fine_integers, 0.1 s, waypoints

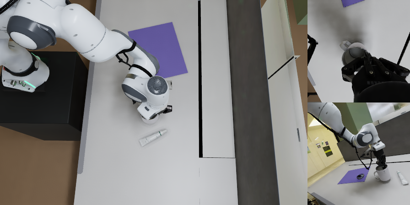R 604 -177 79, 2 0 -100, 100 -3 2, 11. Camera 591 -474 1210, -1 29 -96, 100 1 0
60356,-17716,7870,22468,21821,198,1120

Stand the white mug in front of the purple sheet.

55363,-12551,10958,22572,21878,-32,0
